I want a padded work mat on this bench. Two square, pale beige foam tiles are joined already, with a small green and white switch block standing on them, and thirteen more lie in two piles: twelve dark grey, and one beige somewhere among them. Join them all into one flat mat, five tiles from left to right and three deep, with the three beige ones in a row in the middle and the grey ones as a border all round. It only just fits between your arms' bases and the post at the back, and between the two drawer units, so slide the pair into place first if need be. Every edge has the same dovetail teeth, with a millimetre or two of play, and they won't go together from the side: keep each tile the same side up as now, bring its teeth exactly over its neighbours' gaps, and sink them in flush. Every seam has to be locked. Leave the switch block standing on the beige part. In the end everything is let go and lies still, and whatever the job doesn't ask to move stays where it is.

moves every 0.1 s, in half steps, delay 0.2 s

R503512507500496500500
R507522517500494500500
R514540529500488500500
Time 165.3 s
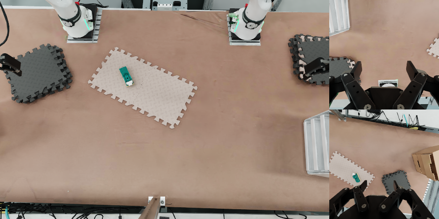C571 R365650334497600503401497490087e364589450 L628652330499600503400499507088e626589448

R519552542497482499500
R524562555497478499500
R525566568496476500500
R526566576496474500500
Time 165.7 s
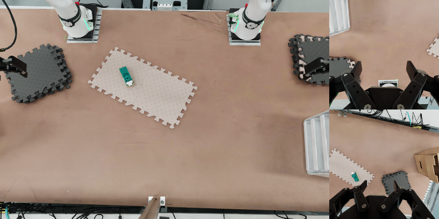C571 R367656336497600505401498485087e364589452 L628652330499600503400499507088e626589448

R525568578496474500500
R525568578496474500500
R521568575496474500500
R521568574496474500500
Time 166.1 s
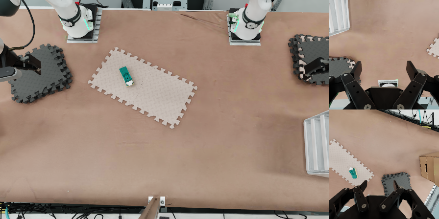C571 R371667344497600504403499474087e364587459 L628652330499600503400499507088e626589448

R522568571494474500500
R522568571493474498500
R522568571493474498500
R522566571496474500500
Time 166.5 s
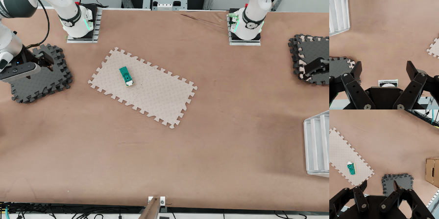C571 R374679352498600504407499463087e364586467 L628652330499600503400499507088e626589448

R522566571496474500500
R524564570496474500500
R525564568495474498500
R523564568495474498500
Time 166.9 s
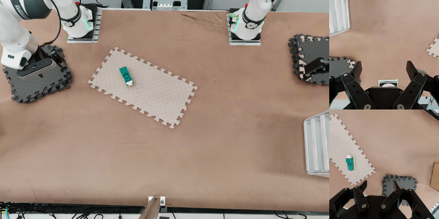C571 R378690361498600503412500452087e363586472 L628652330499600503400499507088e626589448

R523564568495474498500
R525564568495474498500
R524564566495474498500
R526562565495474498500
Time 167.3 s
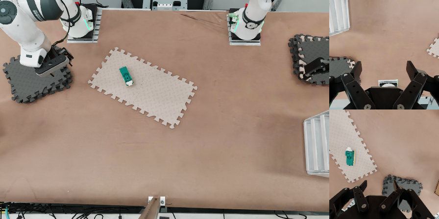C571 R381702369498600503419500441087e363586475 L628652330499600503400499507088e626589448

R526562565494474496500
R526562565494474496500
R526562565494474496500
R526562565496474495500
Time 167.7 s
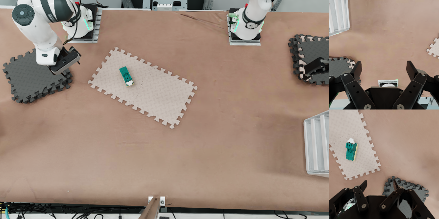C571 R385713377498600502427500432087e362586477 L628652330499600503400499507088e626589448

R528562564496474495500
R529562564496476495500
R528562560496476495500
R524546544499482496500
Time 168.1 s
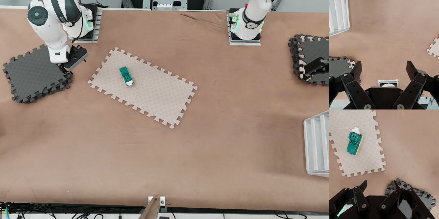C571 R388724386498600501436500423087e362586477 L628652330499600503400499507088e626589448

R522542539499484496500
R521540531499486496500
R520538529499488496500
R519538527501490497500
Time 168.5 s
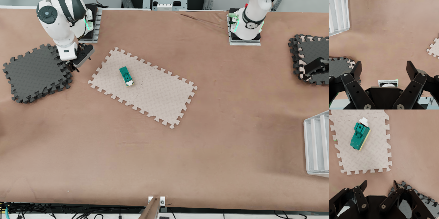C571 R391731393499600500444499417087e362586476 L628652330499600503400499507088e626589448

R516532524501490497500
R516526519501492497500
R515522516500492496500
R512520515500494496500
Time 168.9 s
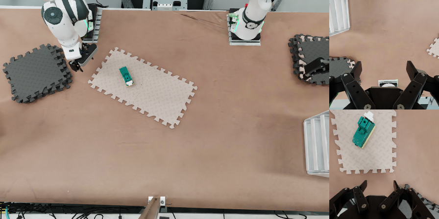C571 R393736397499600500448499414087e364586473 L628652330499600503400499507088e626589448

R512518515500494496500
R512518515499494496500
R512516515
R511512511
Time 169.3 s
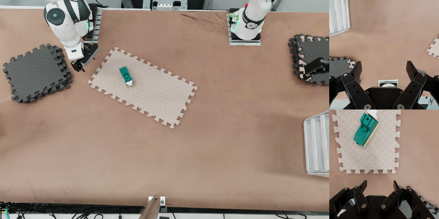C571 R393739398499600500451500413087e364586471 L628652330499600503400499507088e626589448

R508506510
R507504506
R506502504
R506502504
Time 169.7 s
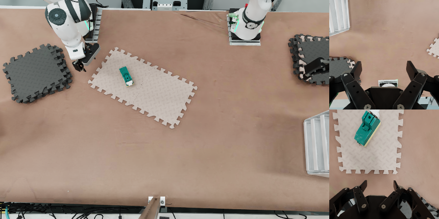C571 R394740399500600500452500412087e365586470 L628652330499600503400499507088e626589448

R506502504
R506502504
R506500504
R503500503
hold
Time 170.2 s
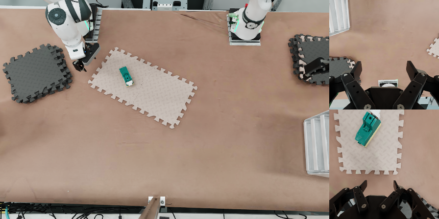C571 R394741400501600500452500412087e365586470 L628652330499600503400499507088e626589448

hold
hold
R499514498
R499530498
R499552498
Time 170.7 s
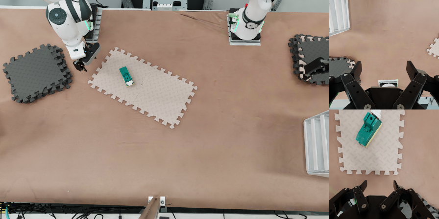C571 R395741400501600500453500412087e365586469 L628652330499600503400499507088e626589448

R499570498
R499576498
R499574498
R500560494
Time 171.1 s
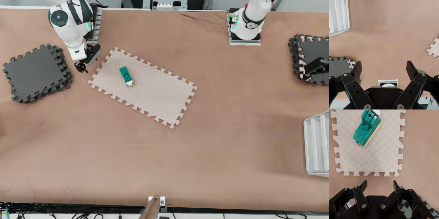C571 R395746400502600498453499412087e368587463 L628652330499600503400499507088e626589448

R500548489
R500536485
R500526485
R499522486
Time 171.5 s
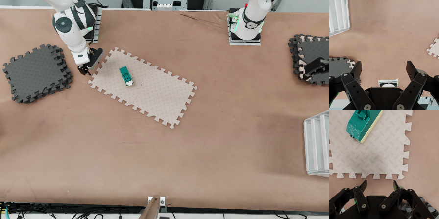C571 R395755401502600499453500412087e372590452 L628652330499600503400499507088e626589448

R497520486
R495518487
R494516485
R495516487
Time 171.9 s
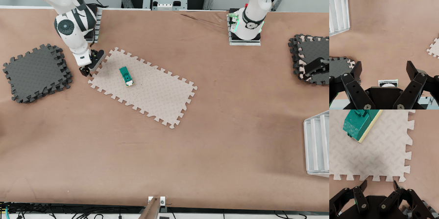C571 R396757401502600499453500412087e374591447 L628652330499600503400499507088e626589448

R497514486
R497514488
R497514488
R497512488
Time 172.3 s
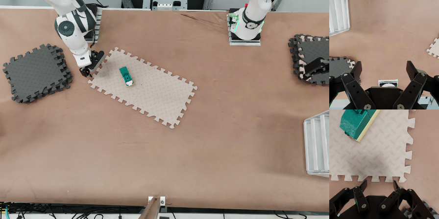C571 R395759401502600499453500412087e375592445 L628652330499600503400499507088e626589448

R498512490
R498510490
R500508489
R500506489
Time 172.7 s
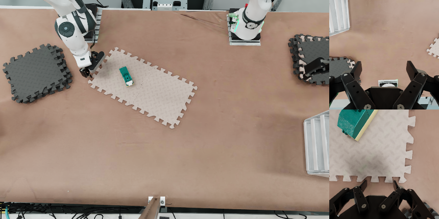C571 R395760401502600499453500412087e375593444 L628652330499600503400499507088e626589448

R500504489
R501504491
R500504496
hold
